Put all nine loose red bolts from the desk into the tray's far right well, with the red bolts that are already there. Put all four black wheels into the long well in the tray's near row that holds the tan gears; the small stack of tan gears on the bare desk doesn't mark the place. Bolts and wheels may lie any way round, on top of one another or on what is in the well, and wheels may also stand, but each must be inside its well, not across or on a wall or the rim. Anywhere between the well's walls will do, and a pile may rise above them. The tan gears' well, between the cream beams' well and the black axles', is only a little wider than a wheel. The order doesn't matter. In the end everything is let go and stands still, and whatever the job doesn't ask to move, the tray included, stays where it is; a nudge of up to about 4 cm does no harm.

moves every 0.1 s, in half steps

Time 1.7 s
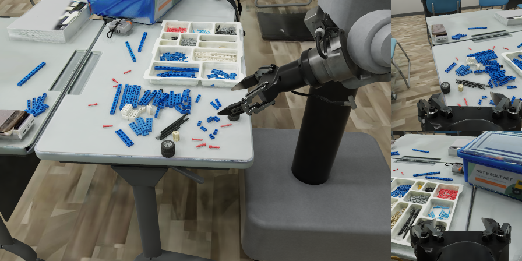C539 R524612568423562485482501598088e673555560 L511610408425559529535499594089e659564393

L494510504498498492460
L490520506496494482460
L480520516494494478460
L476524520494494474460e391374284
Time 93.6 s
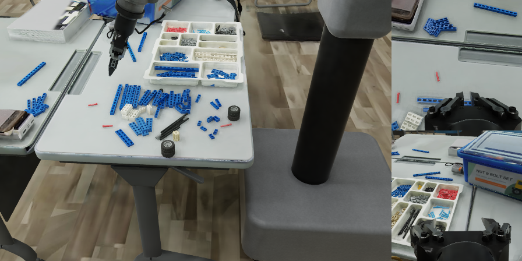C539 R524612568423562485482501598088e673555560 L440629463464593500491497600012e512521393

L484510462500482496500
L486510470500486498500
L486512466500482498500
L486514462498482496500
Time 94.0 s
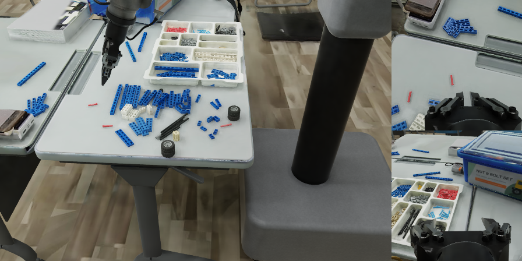C539 R524612568423562485482501598088e673555560 L437631456466594495479498598012e512524392

L490510474498488498500e504524496
L492510484500490498500e504528496
L498516488502492498500
L496514486500492498500
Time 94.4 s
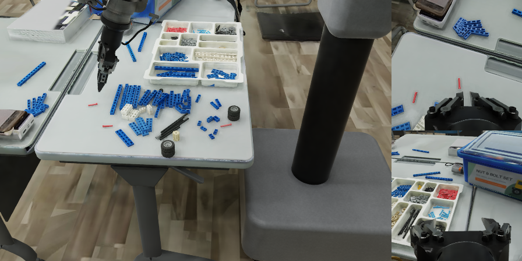C539 R524612568423562485482501598088e673555560 L435633452468594492472498596012e512527392

L496512488500494498500
L496510492500494498500
L498510494500494498500
L498510494500494500500
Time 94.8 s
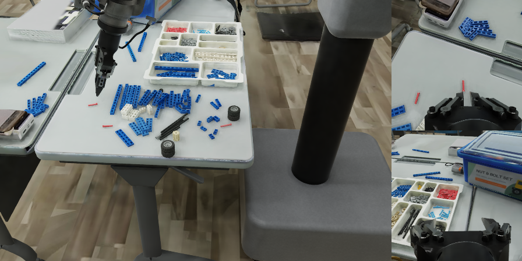C539 R524612568423562485482501598088e673555560 L434635450469594491468499595012e512528393

L498510494
L502508498
L502504500e502514500
Le502512500
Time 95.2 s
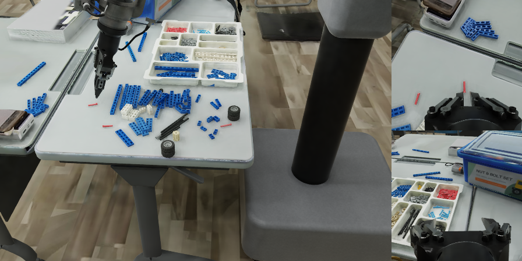C539 R524612568423562485482501598088e673555560 L433636450468594490467499594012e512530393

hold
hold
hold
L498504498500498498500
L494508496
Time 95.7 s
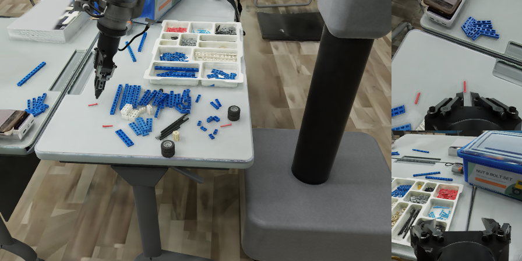C539 R524612568423562485482501598088e673555560 L433636449469595490466499594012e512530393

L492510496
L494510498
L494508498
L494510498
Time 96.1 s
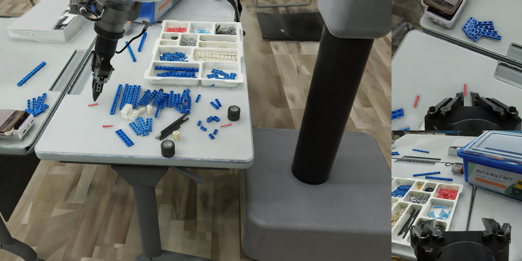C539 R524612568423562485482501598088e673555560 L432638449469595490466499594012e512531394

L494512496
L494512496
L496508498
L498510498
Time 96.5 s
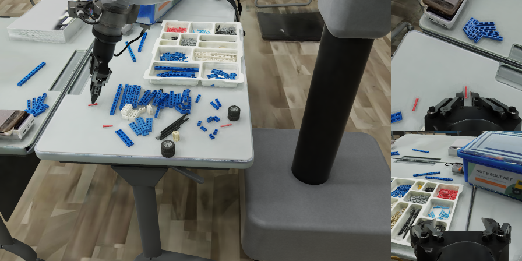C539 R524612568423562485482501598088e673555560 L431639448469595490466499594012e512532395

L498512498
L500514498
L500512502
L502510502
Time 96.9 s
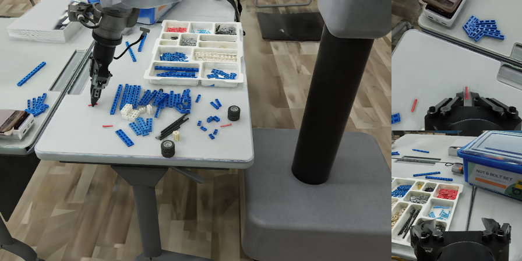C539 R524612568423562485482501598088e673555560 L430641448469595490466499594012e512533395

L502508500
L500508500
L502510500
L500500500
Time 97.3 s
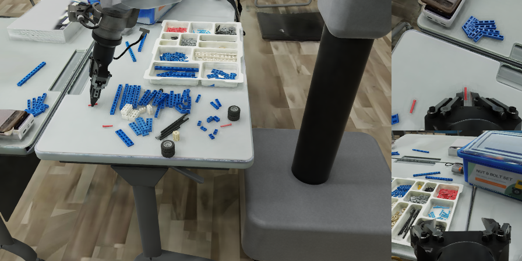C539 R524612568423562485482501598088e673555560 L430641448469595490466499594012e512533395

L500500500
hold
hold
L500502500500500500488
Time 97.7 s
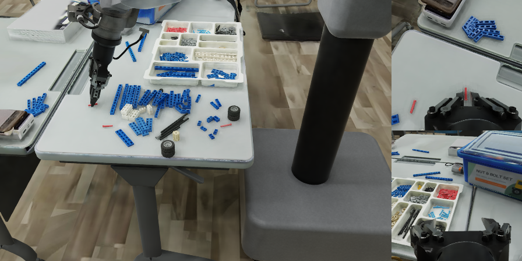C539 R524612568423562485482501598088e673555560 L430641448469595490466499594012e512533395

L500504500500500500488
L500504500500500500495
hold
L502492502
